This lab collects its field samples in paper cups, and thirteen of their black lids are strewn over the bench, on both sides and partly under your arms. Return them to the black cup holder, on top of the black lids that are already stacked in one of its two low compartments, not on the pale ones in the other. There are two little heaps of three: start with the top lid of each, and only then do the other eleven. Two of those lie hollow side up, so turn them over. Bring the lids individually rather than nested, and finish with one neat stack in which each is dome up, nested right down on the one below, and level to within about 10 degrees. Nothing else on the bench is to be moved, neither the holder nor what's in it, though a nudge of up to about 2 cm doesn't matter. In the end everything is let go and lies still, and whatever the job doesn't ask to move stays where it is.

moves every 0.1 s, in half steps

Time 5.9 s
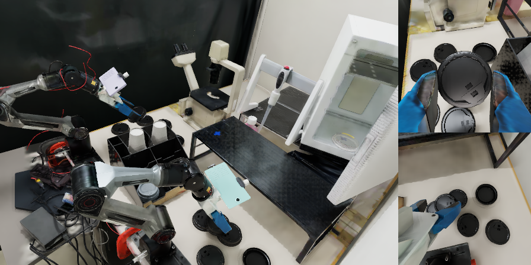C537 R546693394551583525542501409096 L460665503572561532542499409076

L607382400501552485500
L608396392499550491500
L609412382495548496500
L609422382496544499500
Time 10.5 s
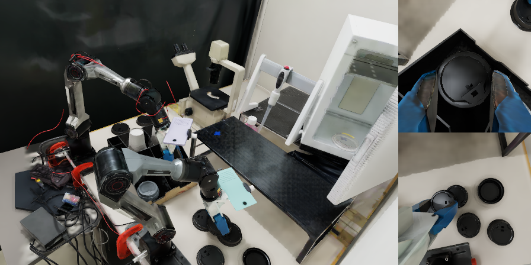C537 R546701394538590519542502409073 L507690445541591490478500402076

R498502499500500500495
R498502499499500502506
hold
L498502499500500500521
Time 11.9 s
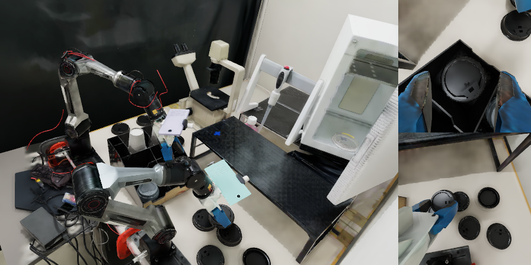C537 R546691398552580530548501412072 L507678444550586487477499403095

R423436594519446477500 L475346534486494461500
R401448614511434493500 L468350567487486459500
R392458615503428503500 L467356594489480458500
R389462610495430507500 L462382620492470461500
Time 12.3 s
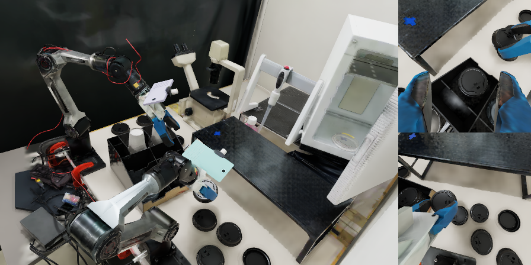C537 R530682417539575553578504437072 L502654455569571487484497401095

R390472603491434507500 L459400636496466465500
R401486582489446507500 L451432650497460471500
R423492562490458503500 L446452659500456475500
R457498532493478502500 L442482660502452484500
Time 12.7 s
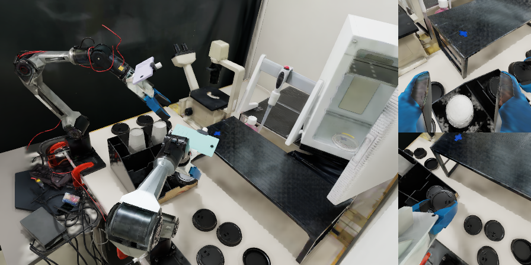C537 R514678431519579559593505465072 L493644481580560504507497400095

R483500511496490501500 L439504657504450489500
L438534648503450499500
R501502496 L436556641502452505500
L440588623498458518500
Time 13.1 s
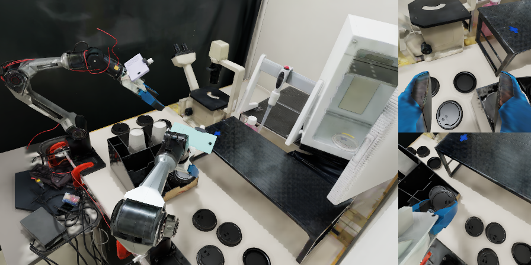C537 R513678432517579559594504467072 L482652505574561527535498406095

L446610606493464525500
L459634568486476533500
L468652542482484540500
L479658505478496543500
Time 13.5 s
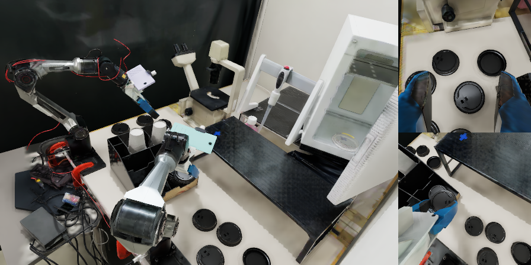C537 R513678432517580558594504467072 L474675516556577530548500412095

L485652482476504545500
L490624469480508538500
L494598462483512530500
L499554474490508516500
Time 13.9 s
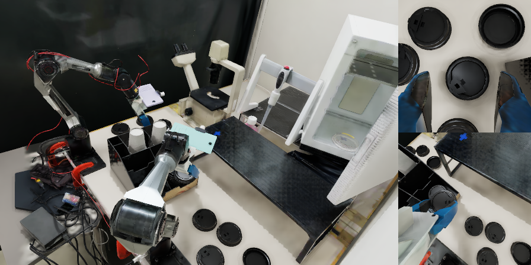C537 R513678432517580558594504467072 L472696511538590519544500410095

L502524488495504507500
L503504497
L504500499
L504498499
L504498499
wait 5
R496490518500498500500
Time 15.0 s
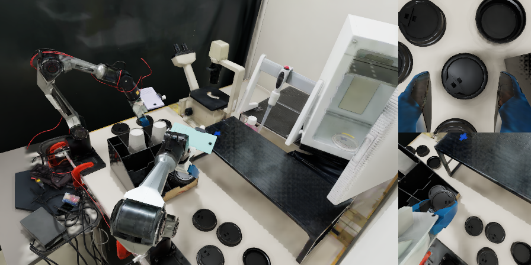C537 R513678432517580558594504467072 L472698510537591517543500410095

R493480533502494501500
R481484555497488501500
R470492568493484502500
R461514563484482503500
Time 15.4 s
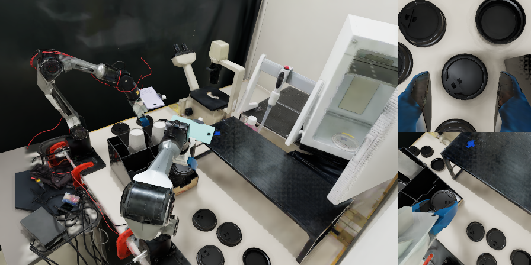C537 R510677440513582556596504473072 L472698510537591517543500410095

R460530554482484504500
R470542532482488502500
R480540516484492503500
R489532507489496502500
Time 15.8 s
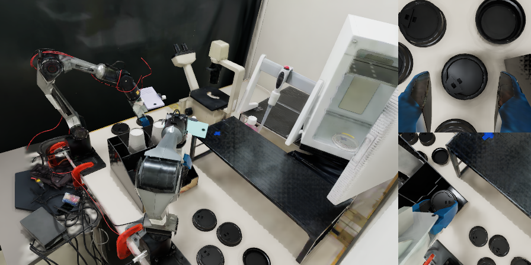C537 R506684445508588546598502479072 L472698510537591517543500410095

R494524506491498501500
R494518504494498500500
R495516502496500501500
R495516502496500501500
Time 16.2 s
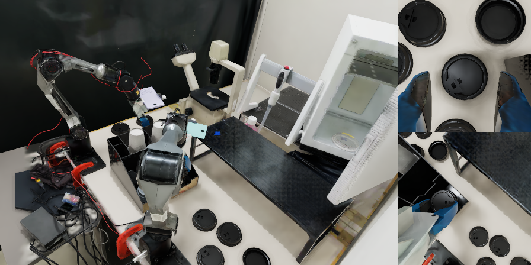C537 R506687445507590542598502479072 L472698510537591517543500410095

R497516501496500501500
R497510503
R499504504
R499504502
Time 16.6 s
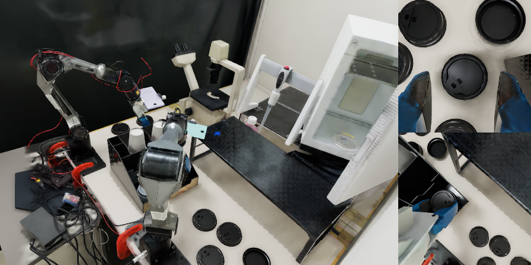C537 R506688445507591541598502480072 L472698510537591517543500410095

R497504501
R497504501
R497504501
hold
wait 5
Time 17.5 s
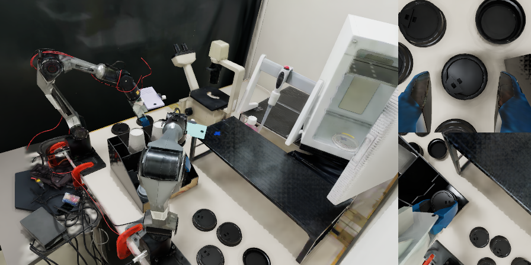C537 R505688446507591541598502479072 L472698510537591517543500410095

hold
hold
R501502498498500499524
R501502498498500499524
R501500498500500500514
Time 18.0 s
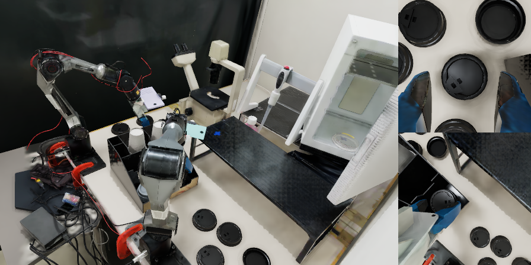C537 R505689445507591540598502479094 L472698510537591517543500410095

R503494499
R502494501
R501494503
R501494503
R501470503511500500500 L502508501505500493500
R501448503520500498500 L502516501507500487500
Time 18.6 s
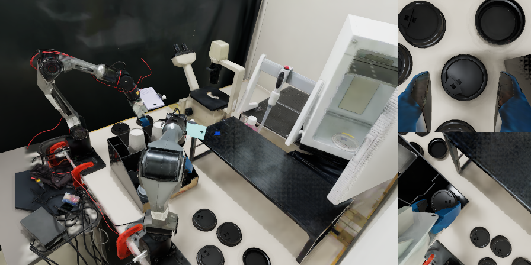C537 R505687445507590543598502479095 L472698510538591518543500410095

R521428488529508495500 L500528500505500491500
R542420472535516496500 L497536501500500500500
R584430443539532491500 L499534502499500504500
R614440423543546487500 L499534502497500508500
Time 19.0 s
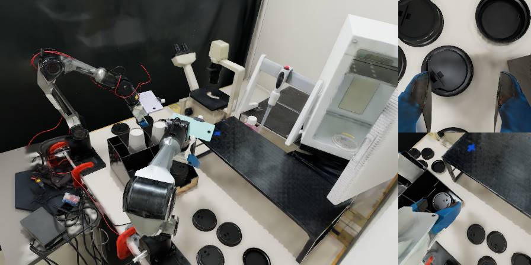C537 R514675440517579559595504468095 L473703511540590518543499410095

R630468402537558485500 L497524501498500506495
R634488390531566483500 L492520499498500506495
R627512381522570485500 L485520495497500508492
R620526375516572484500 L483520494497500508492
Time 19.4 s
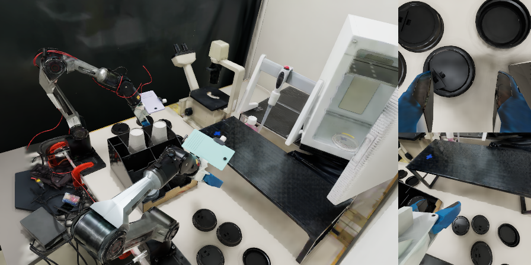C537 R536674420548566558576503435095 L475703512541589519542500409088

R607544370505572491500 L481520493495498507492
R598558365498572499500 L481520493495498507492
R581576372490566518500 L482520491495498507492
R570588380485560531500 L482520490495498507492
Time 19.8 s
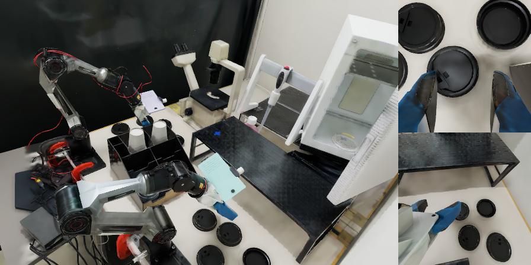C537 R552685397565569532543501410095 L475703512541589519542500409077

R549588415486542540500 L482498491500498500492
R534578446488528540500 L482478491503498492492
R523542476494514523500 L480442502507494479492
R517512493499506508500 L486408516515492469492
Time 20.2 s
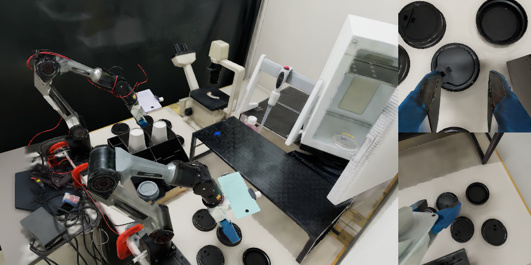C537 R555697388552584517528501404095 L472699511545587521544500410065

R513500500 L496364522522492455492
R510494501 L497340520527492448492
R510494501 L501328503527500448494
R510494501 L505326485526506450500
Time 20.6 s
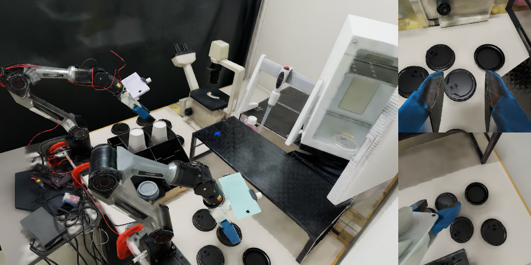C537 R556697388553583516528501404095 L473675512565569532546498411056

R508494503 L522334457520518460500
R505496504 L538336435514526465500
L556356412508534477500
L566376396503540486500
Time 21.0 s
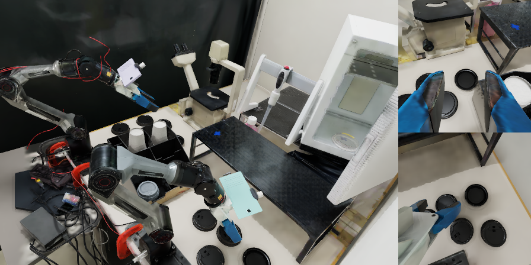C537 R557696388554583517527502404095 L480652500580555523530496405056

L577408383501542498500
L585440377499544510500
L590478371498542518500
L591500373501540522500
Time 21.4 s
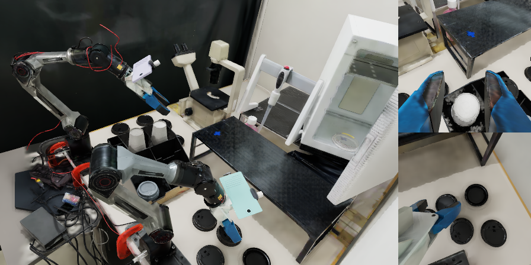C537 R557696388554583517527502404095 L495645479579562502506495400056

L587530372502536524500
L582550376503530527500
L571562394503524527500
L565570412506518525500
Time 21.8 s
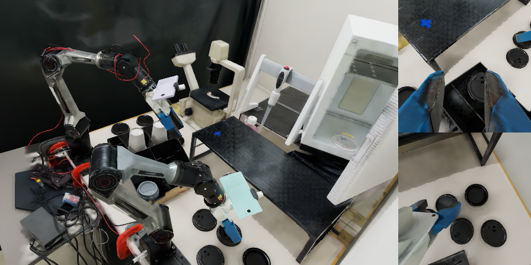C537 R557696388554583517527502404095 L508658458564576490489496401056

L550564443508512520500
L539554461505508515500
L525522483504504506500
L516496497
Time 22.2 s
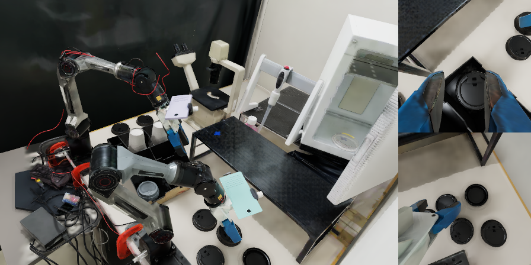C537 R557696388554583517527502404095 L513670451554583489485496401056

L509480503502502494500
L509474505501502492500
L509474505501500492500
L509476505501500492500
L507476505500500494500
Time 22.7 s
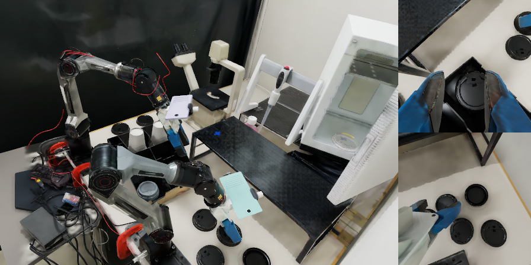C537 R557696388554583517527502404095 L513669451555583489485497401056

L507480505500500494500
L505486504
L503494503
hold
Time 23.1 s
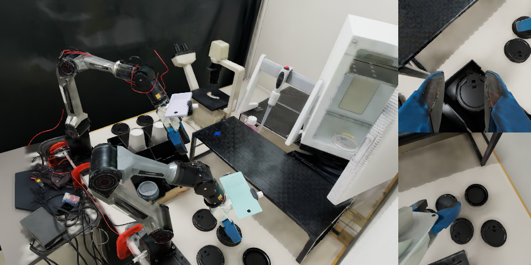C537 R557696388554583517527502404095 L514667451556582489485497401056

hold
hold
L490486511499498496540
L479474522498496493540
L466458549498490487526
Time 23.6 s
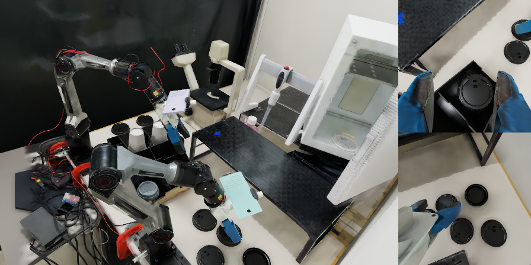C537 R557696388554583517527502404095 L512664453559580489486497401092

L456450571497486484507
L447446602497478480500
L440444623498472476500
L433452636499466474500
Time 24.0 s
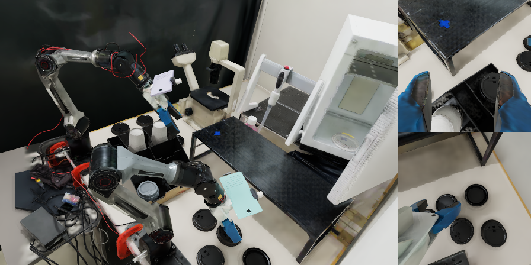C537 R557696388554583517527502404095 L504653471570571497499498400095

L430460639499462474500
L425480641502458477500
L419494639504456478500
L419524633503456486500
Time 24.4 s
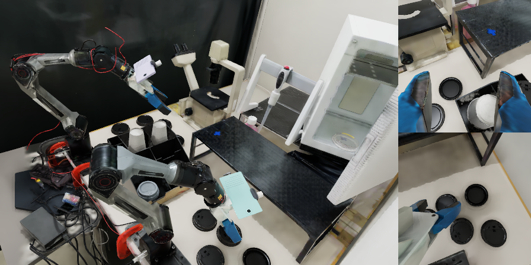C537 R557696388554583517527502404095 L490648496578560517523498403095

L420544631503456492500
L434578610499462504500
L445602591495466513500
L459634562487476525500
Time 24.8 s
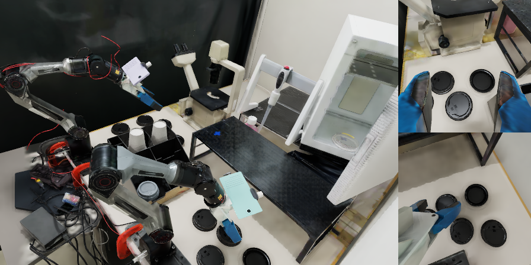C537 R557696388554583517527502404095 L479660515571561535544500410095

L468654542481482536500
L475666517477490543500
L479670493471496545500
L481646481475500540500
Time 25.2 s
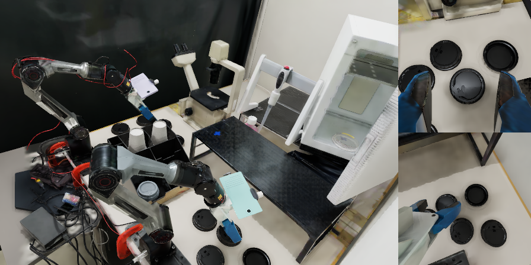C537 R557696388554583517527502404095 L474685518552580530549501413095

L486618474478502533500
L492572480486502521500
L495540485492502510500
L498520489494500504500
